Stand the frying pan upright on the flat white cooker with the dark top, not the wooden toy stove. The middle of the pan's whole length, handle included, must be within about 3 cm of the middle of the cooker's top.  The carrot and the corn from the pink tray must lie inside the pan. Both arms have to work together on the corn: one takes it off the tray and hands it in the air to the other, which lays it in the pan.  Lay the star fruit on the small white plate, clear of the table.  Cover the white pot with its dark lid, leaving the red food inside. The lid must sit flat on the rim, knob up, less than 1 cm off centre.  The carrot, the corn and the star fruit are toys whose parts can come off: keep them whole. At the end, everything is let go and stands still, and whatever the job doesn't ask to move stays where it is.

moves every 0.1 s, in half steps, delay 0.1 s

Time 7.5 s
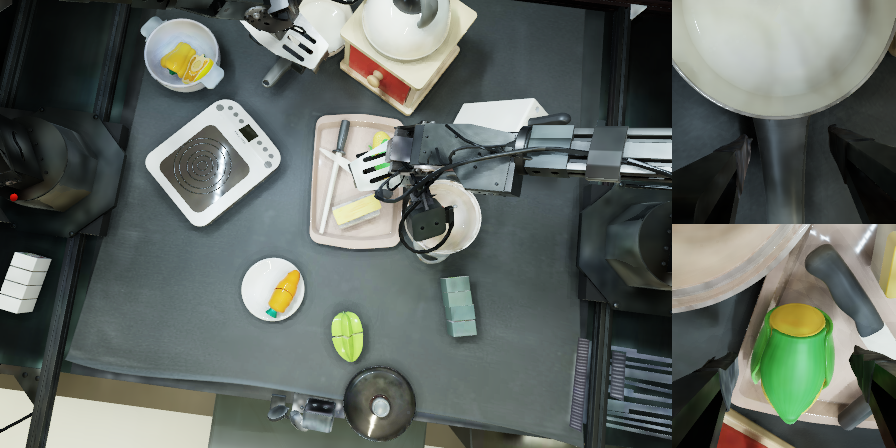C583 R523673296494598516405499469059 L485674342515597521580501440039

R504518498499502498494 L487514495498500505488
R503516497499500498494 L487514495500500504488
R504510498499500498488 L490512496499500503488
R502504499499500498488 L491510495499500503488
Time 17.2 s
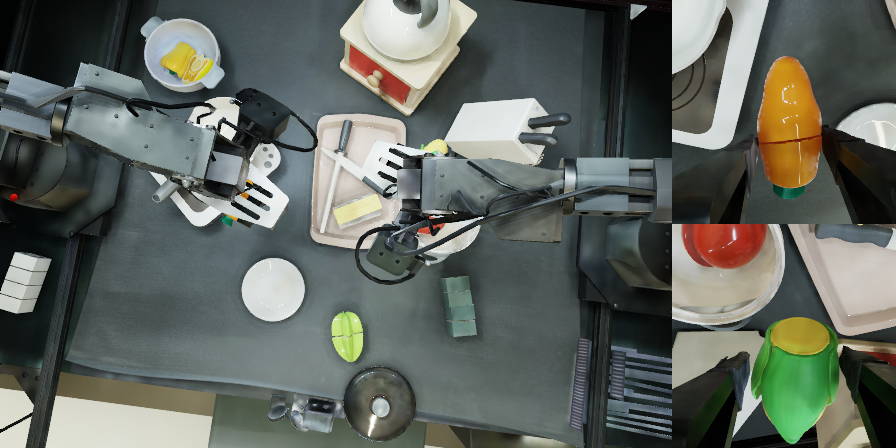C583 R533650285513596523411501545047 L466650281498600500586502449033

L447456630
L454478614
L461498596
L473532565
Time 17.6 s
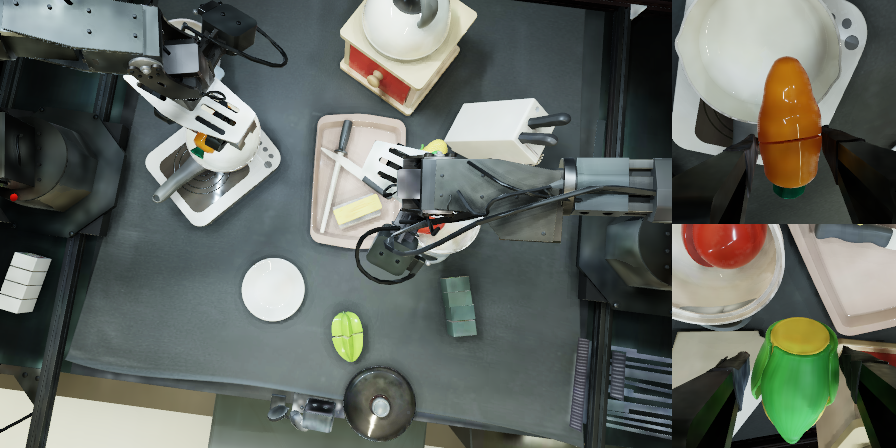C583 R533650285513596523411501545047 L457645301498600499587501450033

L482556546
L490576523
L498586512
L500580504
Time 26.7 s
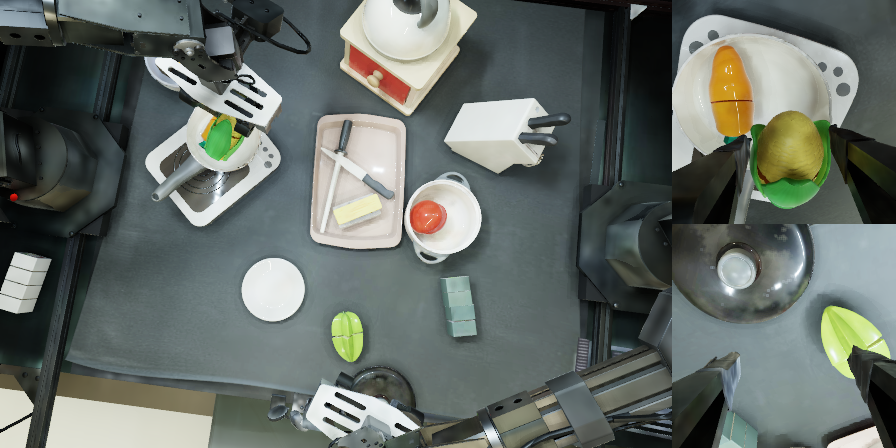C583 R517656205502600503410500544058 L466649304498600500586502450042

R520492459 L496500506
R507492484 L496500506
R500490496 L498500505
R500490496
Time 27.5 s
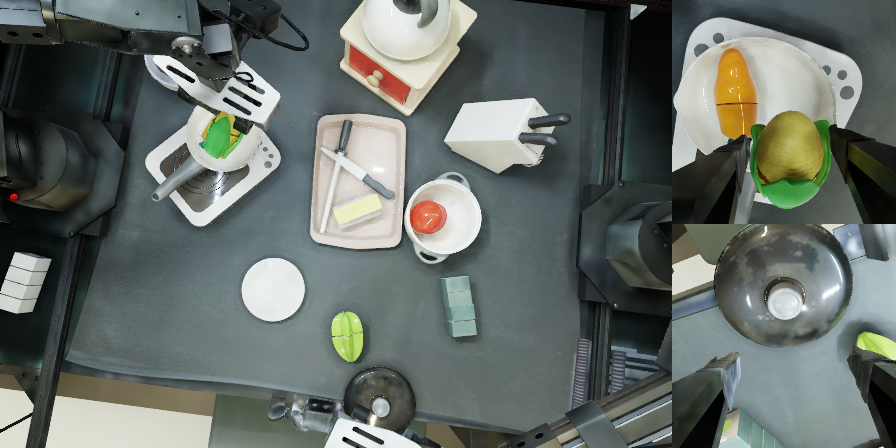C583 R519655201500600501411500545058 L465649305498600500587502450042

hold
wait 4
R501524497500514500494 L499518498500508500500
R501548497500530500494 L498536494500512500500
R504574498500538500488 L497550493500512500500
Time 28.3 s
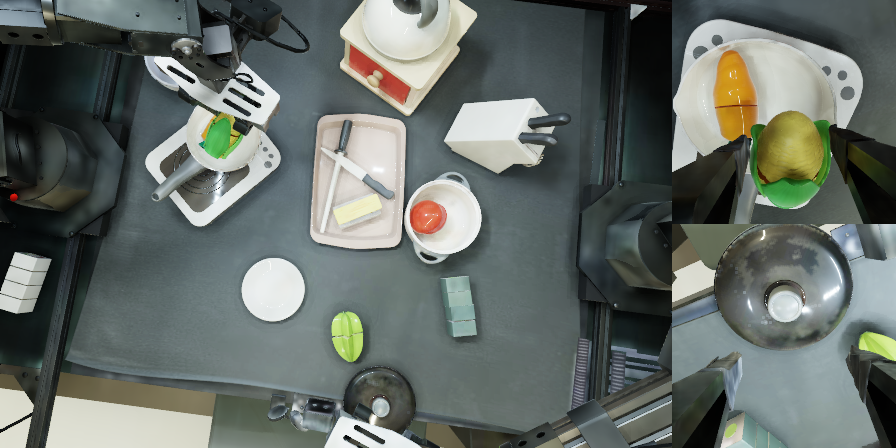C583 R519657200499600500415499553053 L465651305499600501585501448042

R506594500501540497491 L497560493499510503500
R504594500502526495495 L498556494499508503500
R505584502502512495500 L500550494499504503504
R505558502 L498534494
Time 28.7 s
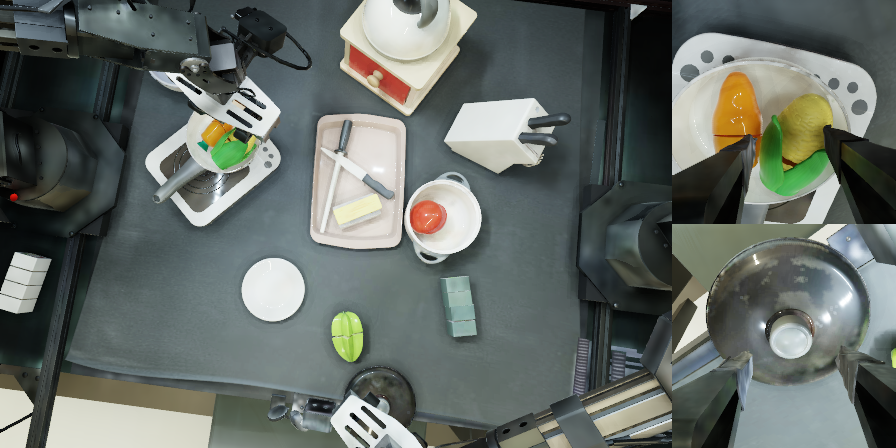C583 R519669200499600500426499568044 L465659305500600501583501444033

R503536503 L498522494499502503504
R506526504 L493516494500502504504
R506522504 L491516493498502505504
R506520504 L491516493499502507526
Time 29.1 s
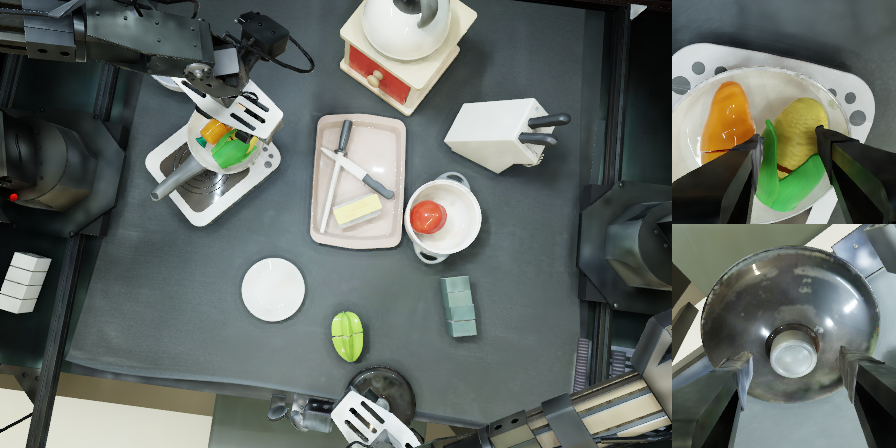C583 R519671200499600500427499568044 L466660305501600501583499444025

R503520503 L489514494499500507527
R503516503 L491486493498500505516
R501508502 L497454493
L513412479499494498500
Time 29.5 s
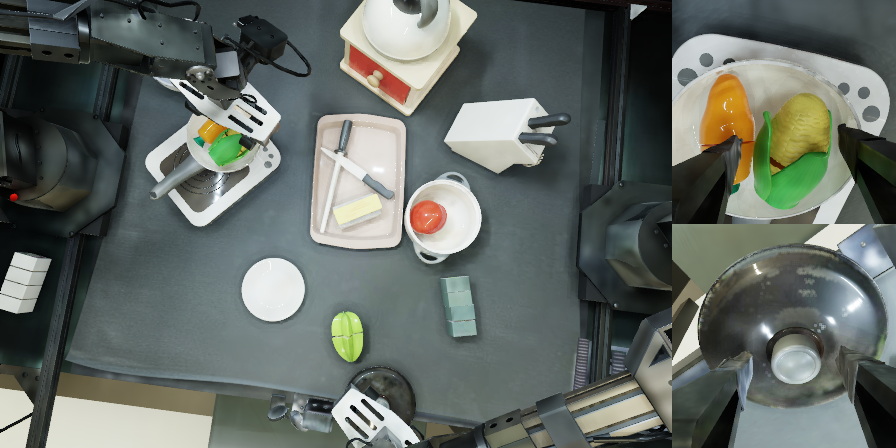C583 R520673200500600501427500568044 L463660305495600500583504444052

L531384466500488496500
L554410426502472495506
L572448395502458495506
L581486374500454496500
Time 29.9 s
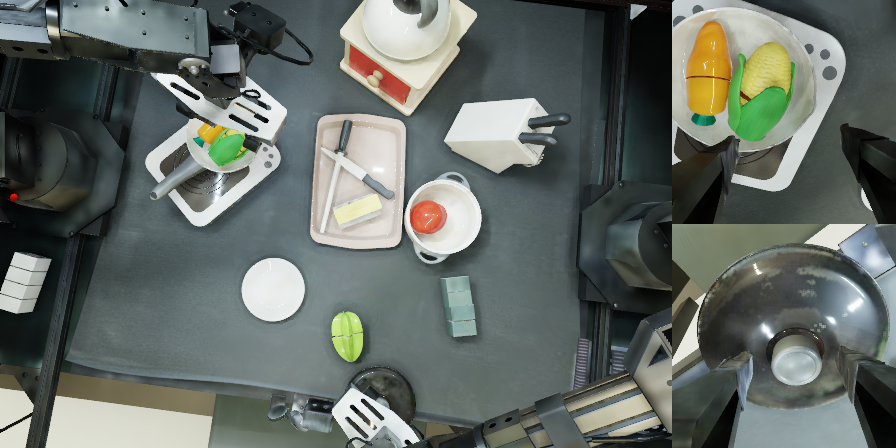C583 R520674200501600501427500568044 L470646294496600501592504460057

L582504372500452496500
L582510372500450496500
L583512371500450496500
L583512369500450496500
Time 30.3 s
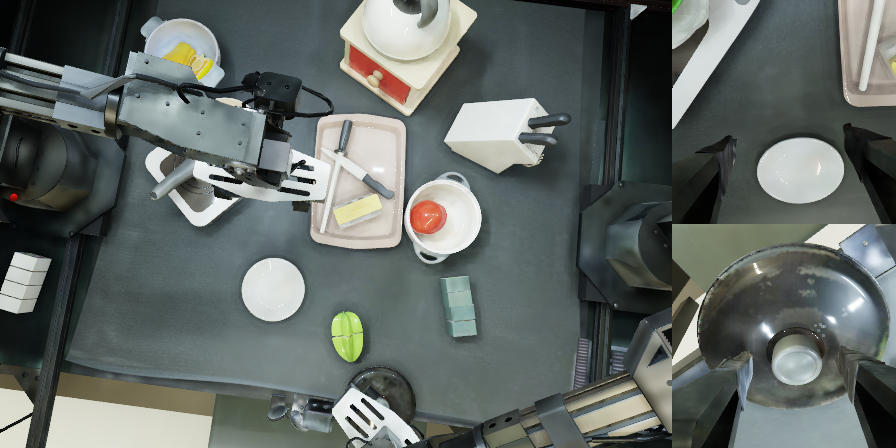C583 R520674200501600501427500568044 L483649272496600501600504492058

L581512370500450496500
L579510375498452496500
L575508377498454496500
L561502402498464496500
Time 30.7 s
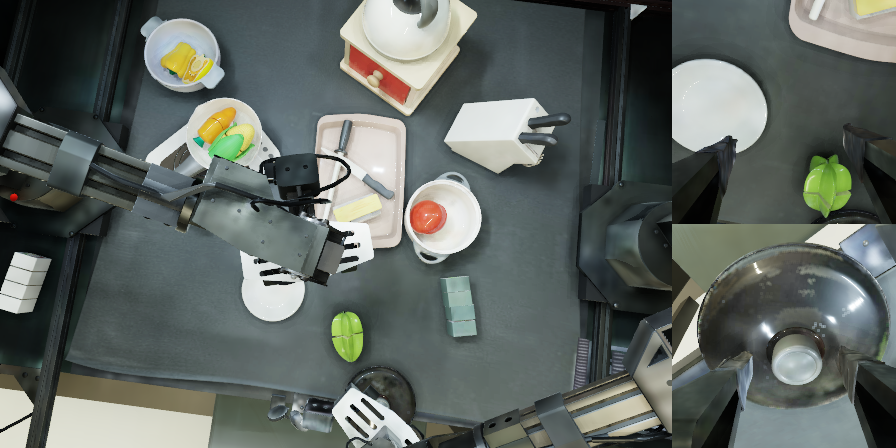C583 R520674200501600501427500568044 L496654250496600502597503524058

L548498422498474494500
L529490456498486494500
L518486480498492494500
L512482493
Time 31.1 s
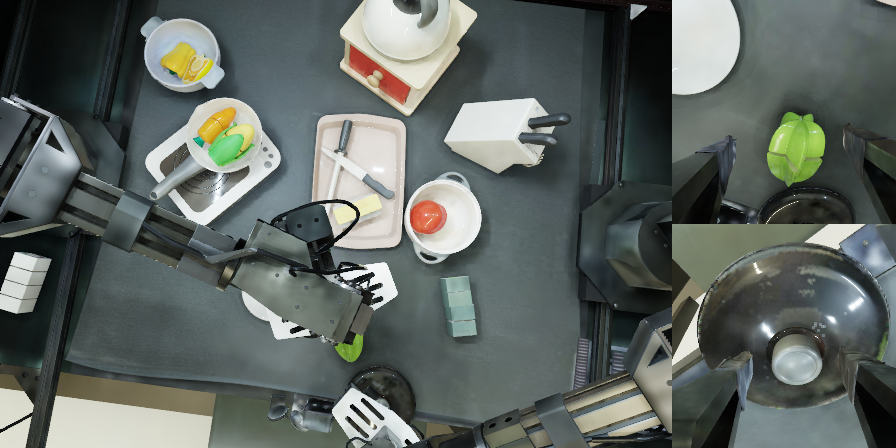C583 R520674200501600501427500568044 L500656241496600502594503534058

L509482494
L509482494
L509482494
L507486495
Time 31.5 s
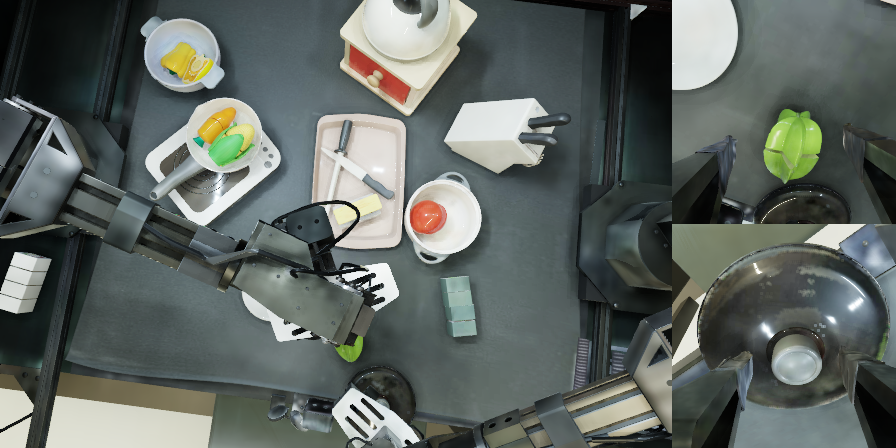C583 R520674200501600501427500568044 L501655241497600501594502535058

L506488498
L502492499
L502494499
L500494500
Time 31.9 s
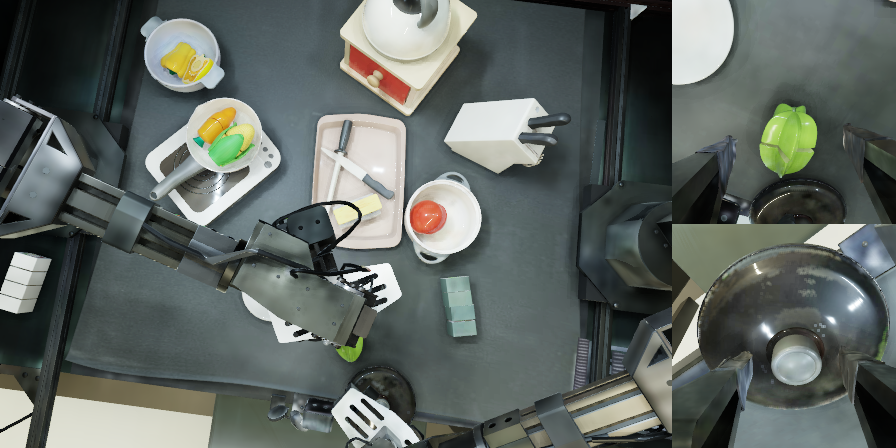C583 R520674200501600501427500568044 L502654240498600501593502536058

L500494500
L500496500
L502494499
L502494499
L500496500
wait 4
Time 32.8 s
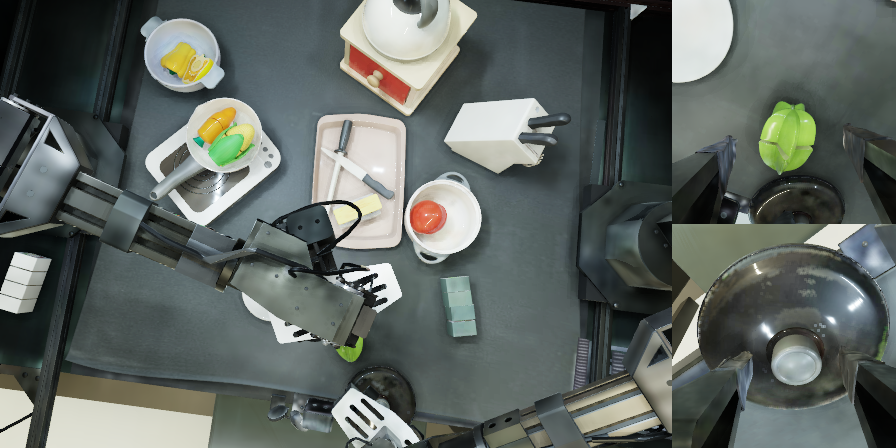C583 R520674200501600501427500568044 L502654240498600501593501536058

hold
R500500500500498500494
R502500499500498500494 L500502500
R500502500500500500488
R500500500500500500488
R500500500500500500488
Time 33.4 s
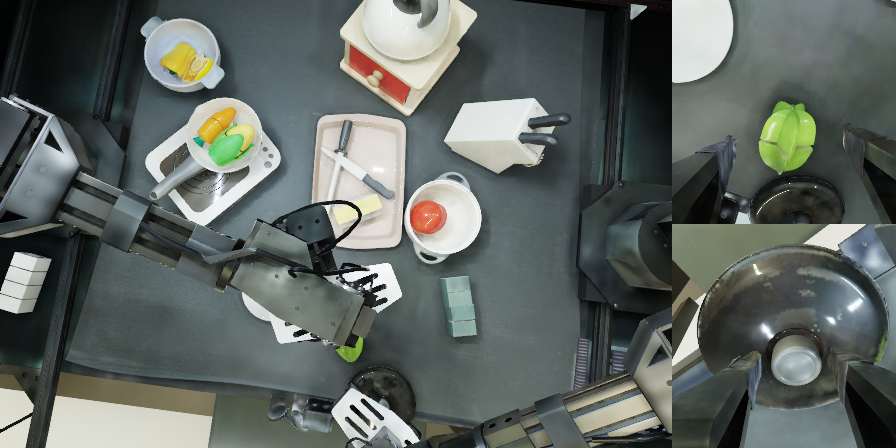C583 R520674200500600501427500568030 L502654240498600501593501536058

R500500500500500500488
R500474500500500500488
R500452500500500500494
R522418517500496500494
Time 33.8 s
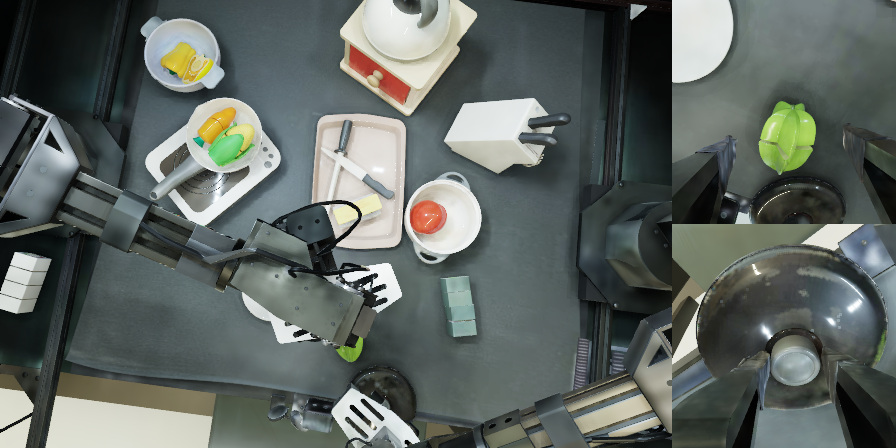C583 R520672201502600502427500568026 L502654240498600501593501536058

R543394532497494503494
R575402556497490503504
R599428572499488503500
R603446590500488500500
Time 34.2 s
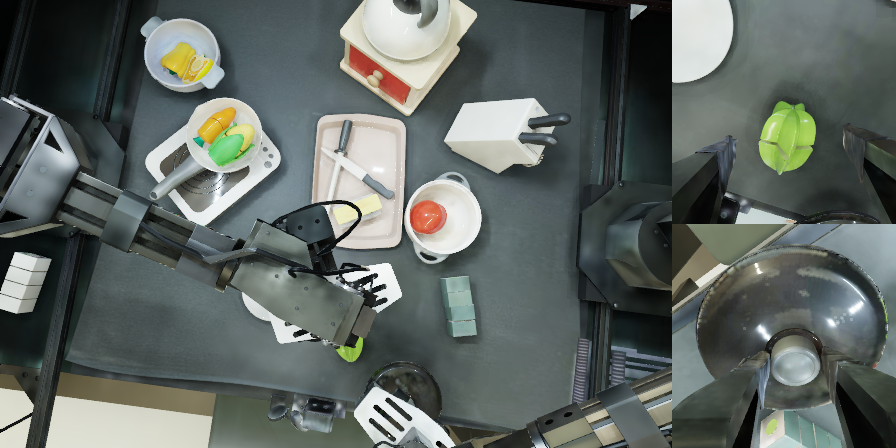C583 R531657208501600501423500563026 L502654240498600501593501536058

R600452597500488500500
R591462612500488500500 L507508484501506502500
R581466618500488500500 L514516466501512502500
R569474627500490500500 L522534442502520504500
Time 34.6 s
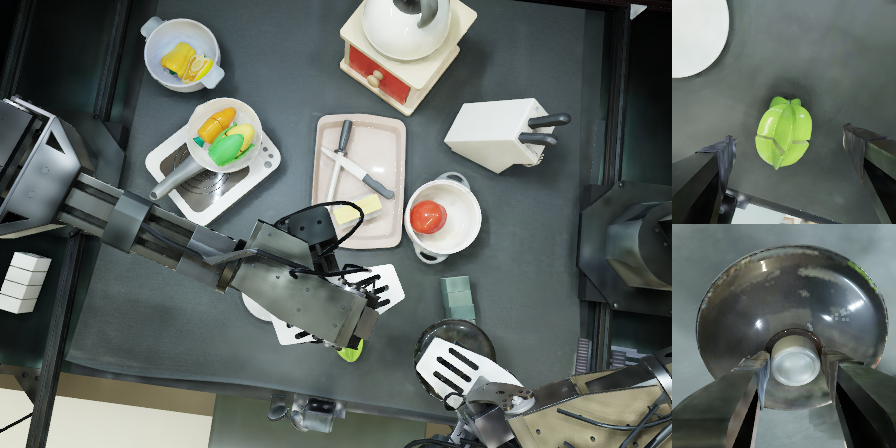C583 R546649226500600501417499556026 L504654239499600500594501534058

R561480633499490498500 L525544423502524504500
R552484632501492497500 L516556439502520504500
R549488627500492496500 L505564465501512502500
R540494598500494496500 L502564488
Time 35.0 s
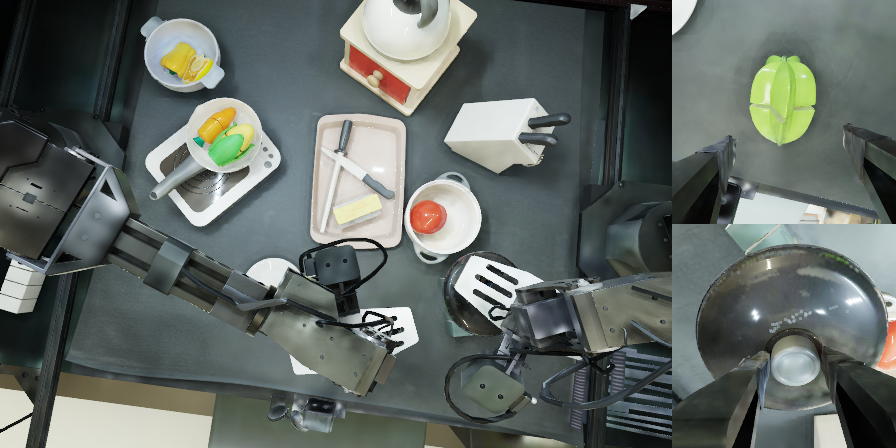C583 R555644250499600501413498549026 L507661228499600501597501523058

R532498573498496496500 L500562500
R521502537 L494548502
R514506514 L491532506502502506500
R511508500 L491520506
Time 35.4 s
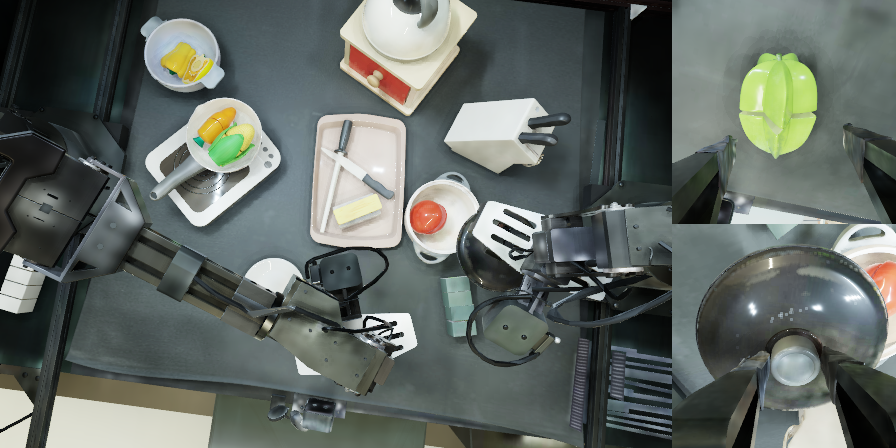C583 R557642259498600501412498548026 L508666227500600500597500523058

R510510498 L490520506504502505500
R508510499 L491518506
R508510499 L491518506
R506508498 L493514505
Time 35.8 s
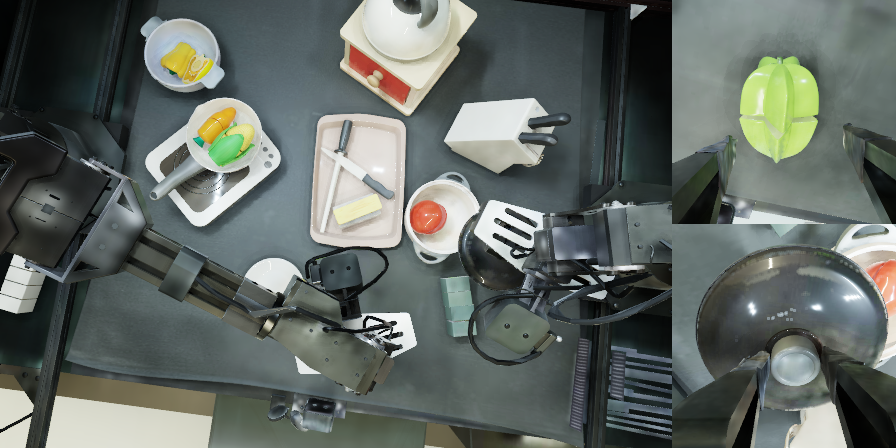C583 R558643259499600500412499548026 L508667227499600501597501523058

R504506498 L494510502
R504504498 L496506502
hold
hold
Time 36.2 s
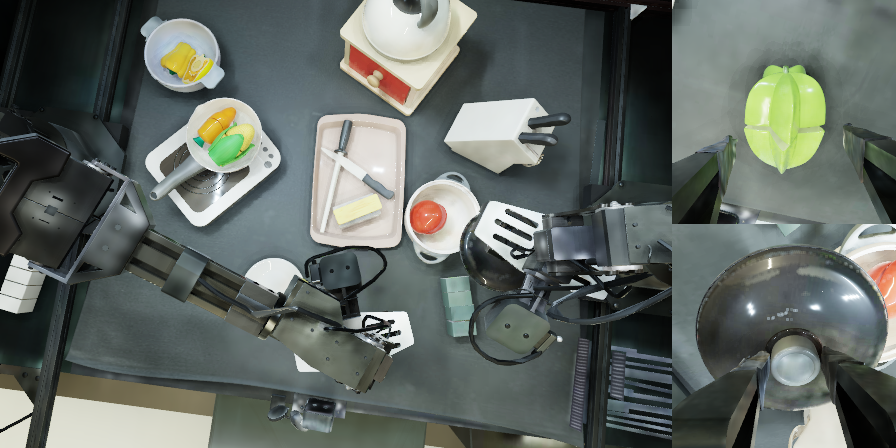C583 R559643259500600500412500548026 L507668228498600501597502522058

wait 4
R480510519 L498514501
R459518536500502500500 L497526497
R432530560 L499534498
R415536573 L500534500
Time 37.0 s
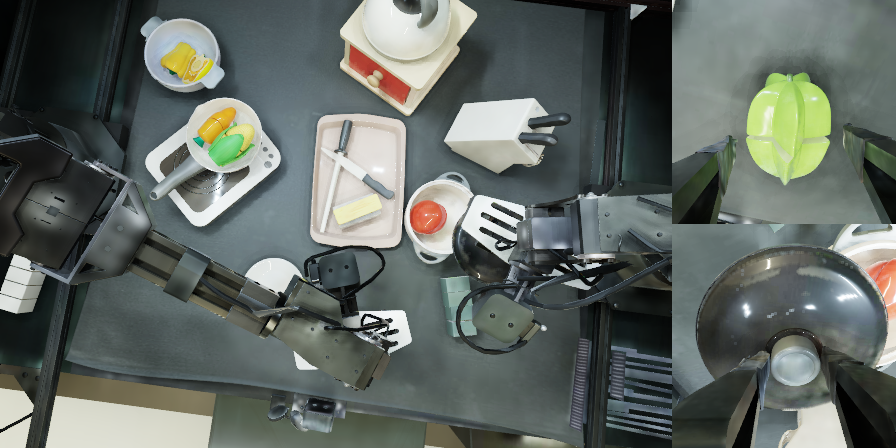C583 R554648264503600500412502547026 L507672228498600502597502522058

R430542561 L502524499
R448542543 L499512498
R468544522 L499504498500500500494
R480544510 L499500498500500500494
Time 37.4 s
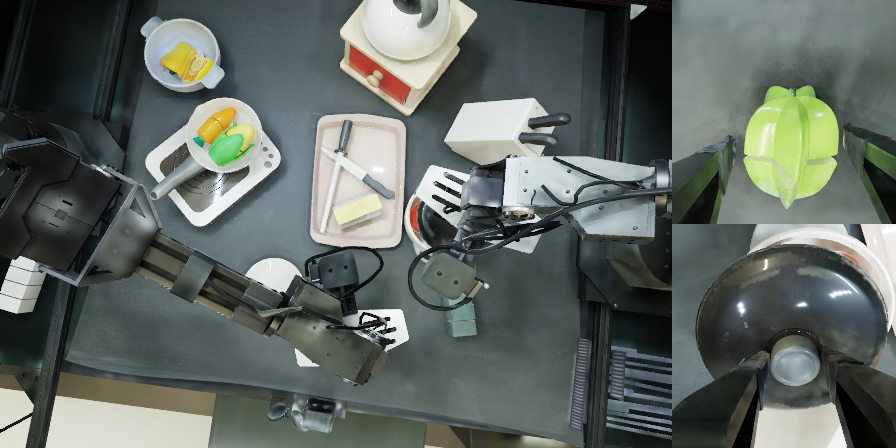C583 R545657272502600500412502548026 L506675228498600502597502522055

R491528504 L499500498500500500488
R499514503 L501498497499500498488
R499504503 L501498497499500498488
R499504503 L499498498500500500488
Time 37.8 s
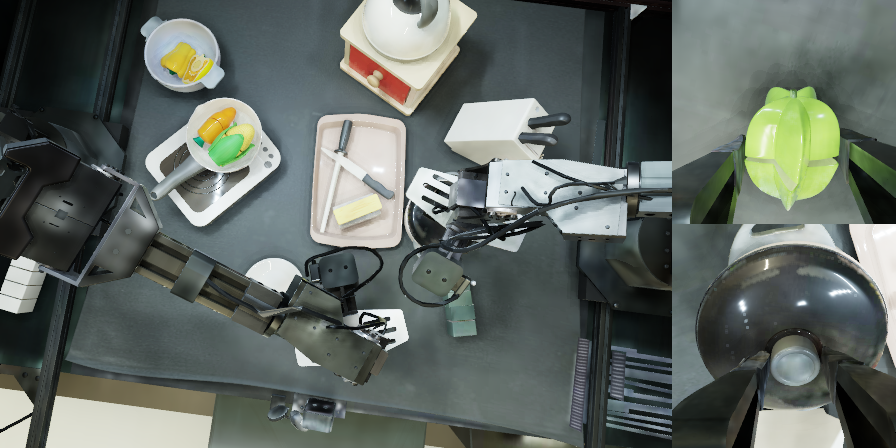C583 R544660272501600500412501548026 L507675228498600502597502522042

R503504501 L499474498500500500488
R503506501 L499452498500500500488
R503506501502502499520 L472426516497502499488
R501504502503502501520 L447404528496504495494
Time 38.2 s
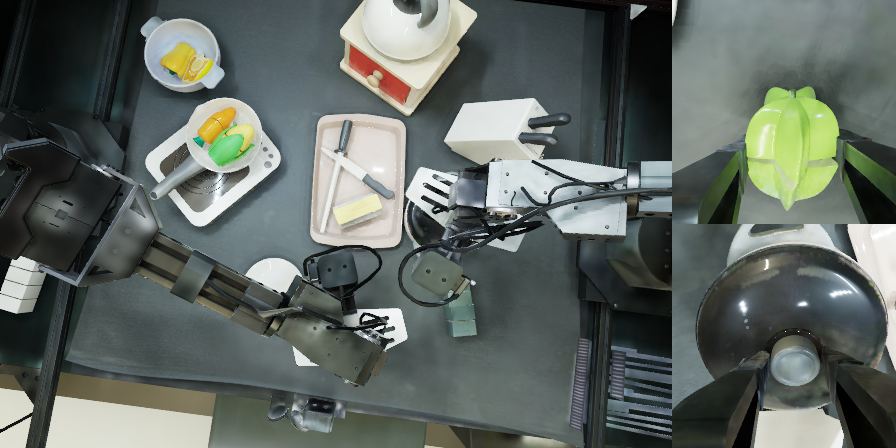C583 R544660272501600500412501548033 L504672230495600503597504522039

R501476502503500501513 L416412547496504495494
R501448502 L399438559496506495494
R529412497501502502513 L394478563497506497504
R555390493500502504513 L396506562497506497500
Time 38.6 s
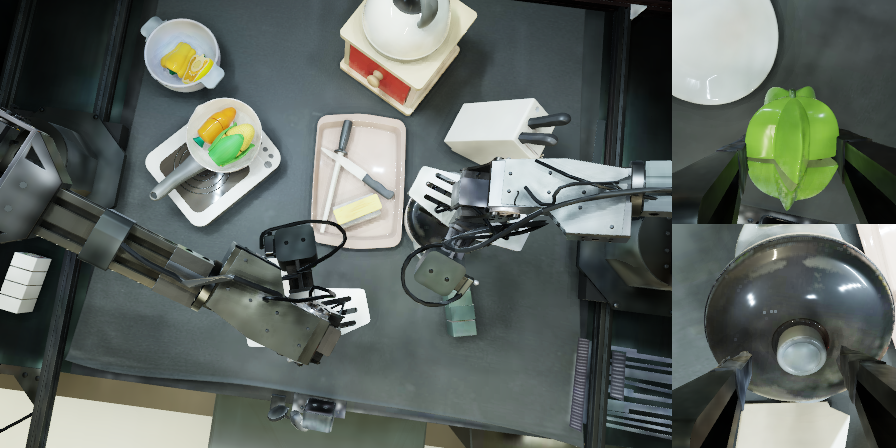C583 R546655272503600500412503548051 L487662239497600502598503518039

R582394488500500506507 L423534549
R600408485 L448548536498502496500
R588434488 L474554521
R569452489 L492552512
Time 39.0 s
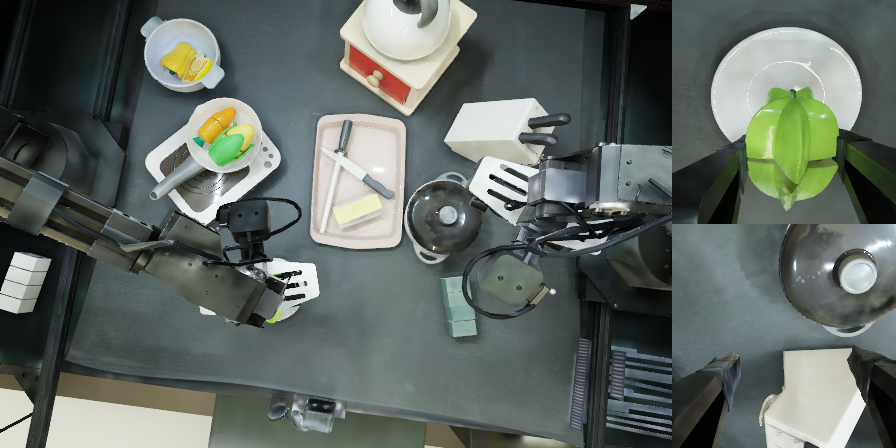C583 R561639270500600501412500548057 L476669245498600501599502515039

R536474494 L500534506
R516488498 L499522507
R504496498 L499514507
L499512507
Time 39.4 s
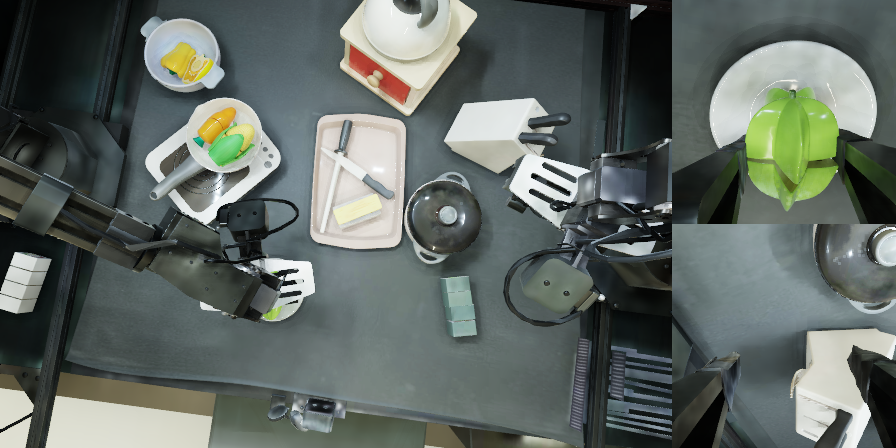C583 R566636270500600501412500548057 L476673245500600500599500515039

L499510507502498504520
L499508507502498504520
L500506506501498502512
hold
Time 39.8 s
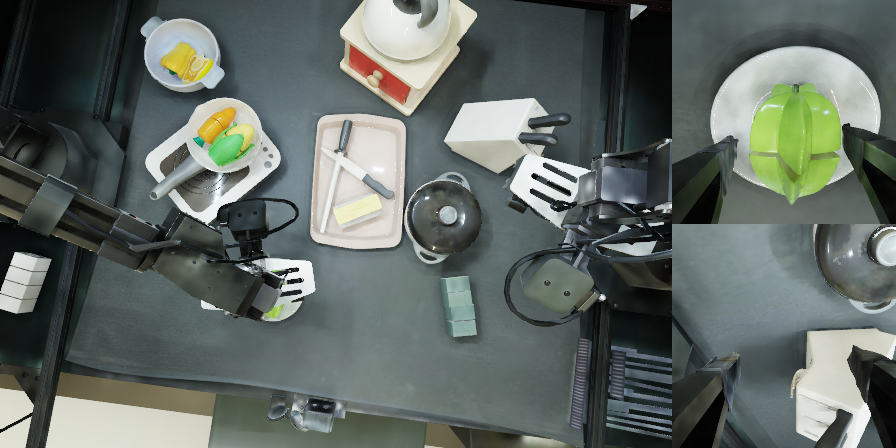C583 R566635270500600501412500548057 L476674245499600501599501515057

L501472502
L498442501
L496396517516500502500
L494362533533498502500
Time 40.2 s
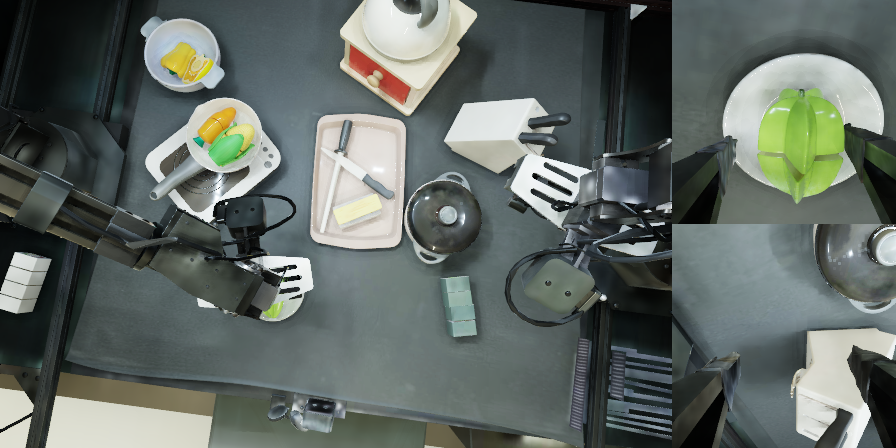C583 R566635270500600501412500548057 L474668248495600505599504516058

L482368557558498504500
L470388570577500508500
L466402581586500510500
L466408585591498511500
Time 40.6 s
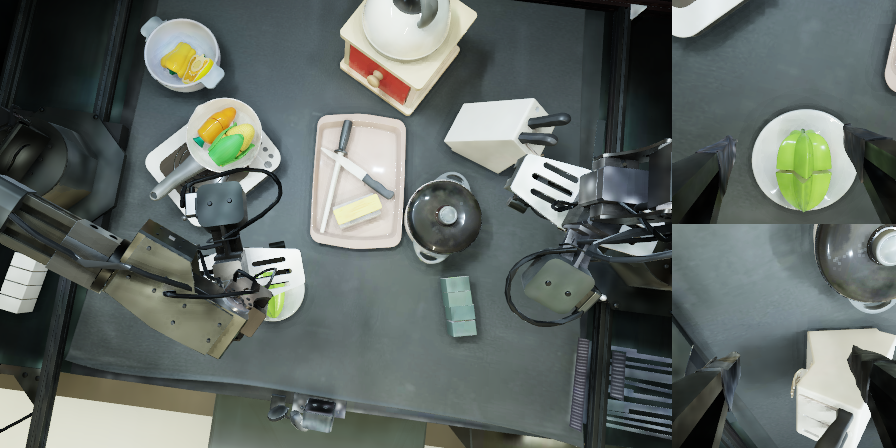C583 R566635270500600501412500548057 L469648261489588546598504518058

L472426574579498509500
L478436558565498506500
L491460530538500502500
L497478510517500500500
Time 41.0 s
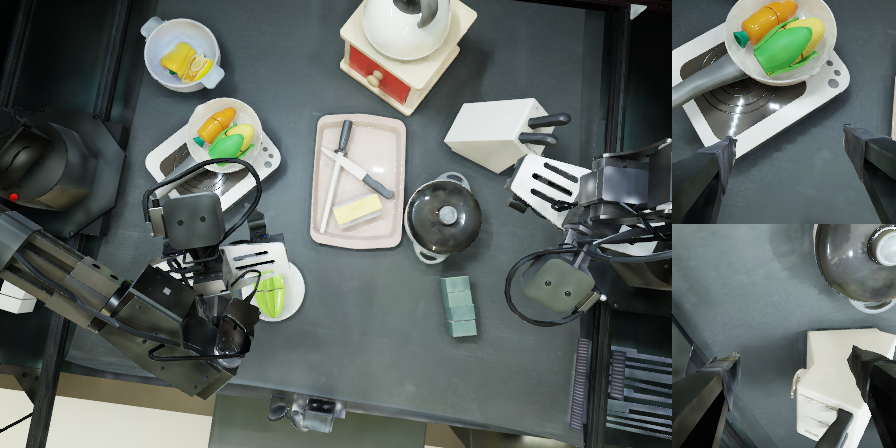C583 R566635270500600501412500548057 L465638272483562576598502520058

L501490497506502498500
L502494495
L502494495
L502494495
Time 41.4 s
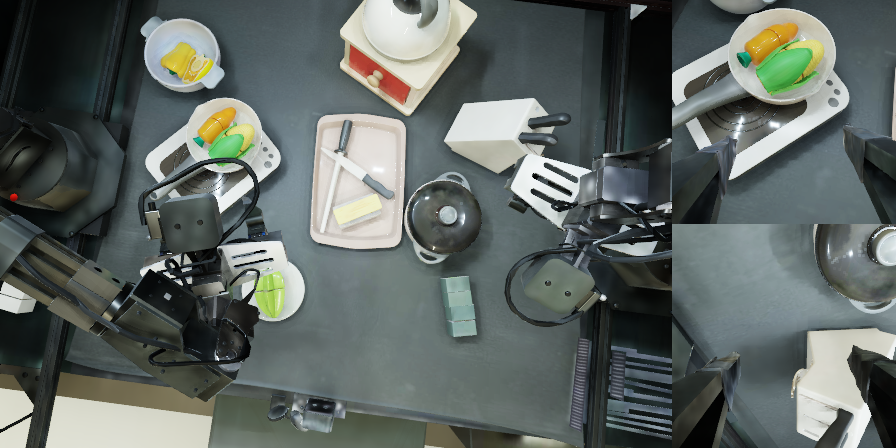C583 R566635270500600501412500548057 L465637273483561578598502519058

L500496496
L501496497
hold
hold
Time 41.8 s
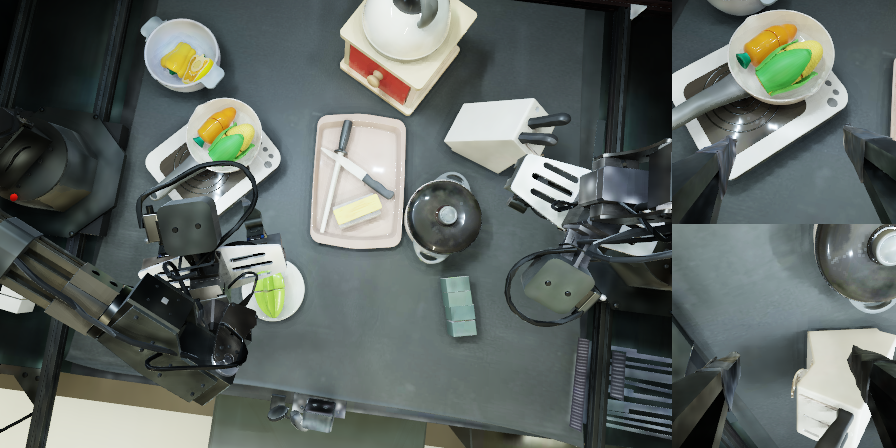C583 R566635270500600501412500548057 L465637272484560578598501519058

hold
hold
hold
hold
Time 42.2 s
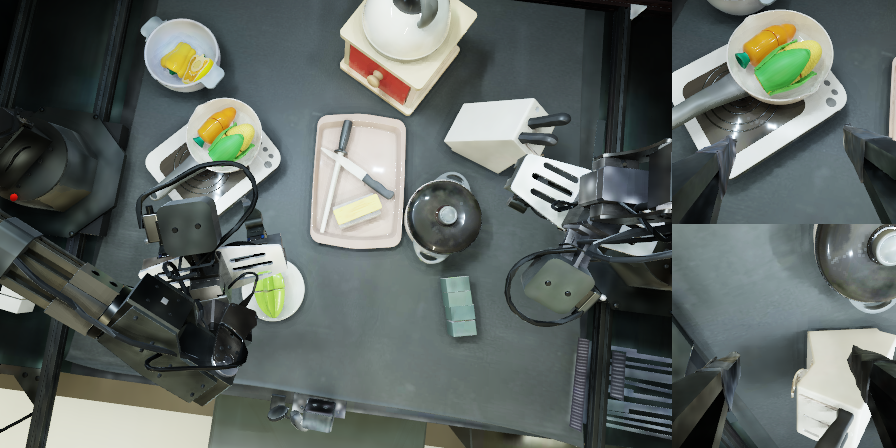C583 R566635270500600501412500548057 L465637272484560578598501519058

hold
hold
hold
hold
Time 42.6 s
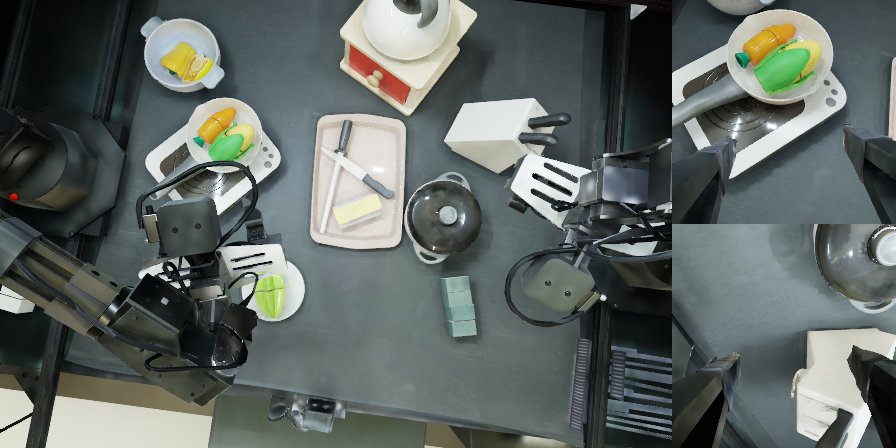C583 R566635270500600501412500548057 L465637272484561578598501519058

hold
hold
hold
hold
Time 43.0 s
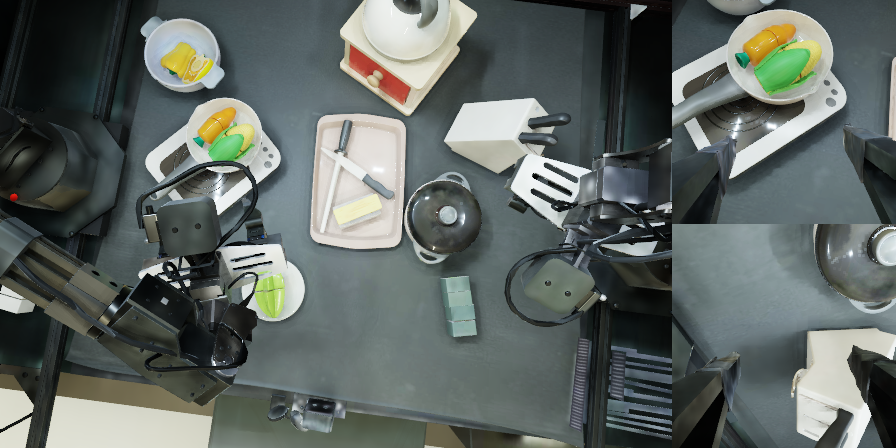C583 R566635270500600501412500548057 L465637272484561578598501519058

done
